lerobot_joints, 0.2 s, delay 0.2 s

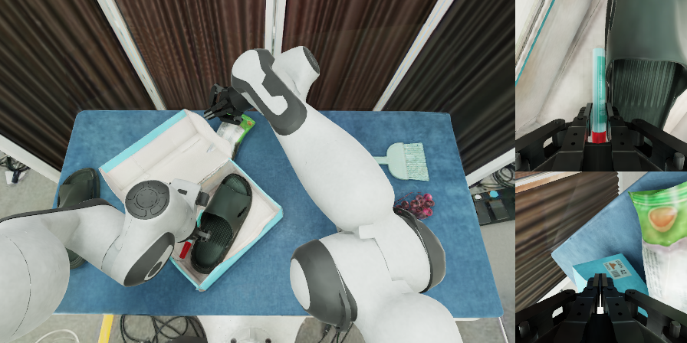R joints 15 68 9 -53 49 121 -24, 720 173 93, -9 77 -64, -52 -58 -63, 1. L joints 34 10 -39 -157 22 164 -59, 388 182 51, 1 0 -100, -21 -98 0, 15. Camera 256 -8 868, 36 4 -93, 9 -100 -1
{"right_j1.pos": 14.8, "right_j2.pos": 67.8, "right_j3.pos": 9.4, "right_j4.pos": -53.0, "right_j5.pos": 49.2, "right_j6.pos": 120.9, "right_j7.pos": -24.3, "right_grip.pos": 1, "left_j1.pos": 34.4, "left_j2.pos": 10.0, "left_j3.pos": -39.4, "left_j4.pos": -156.5, "left_j5.pos": 22.2, "left_j6.pos": 163.7, "left_j7.pos": -58.9, "left_grip.pos": 17}

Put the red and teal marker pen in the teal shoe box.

{"right_j1.pos": 14.2, "right_j2.pos": 69.8, "right_j3.pos": 10.4, "right_j4.pos": -50.3, "right_j5.pos": 48.6, "right_j6.pos": 120.7, "right_j7.pos": -24.7, "right_grip.pos": 0, "left_j1.pos": 34.0, "left_j2.pos": 10.7, "left_j3.pos": -38.7, "left_j4.pos": -156.0, "left_j5.pos": 22.9, "left_j6.pos": 163.4, "left_j7.pos": -59.1, "left_grip.pos": 0}
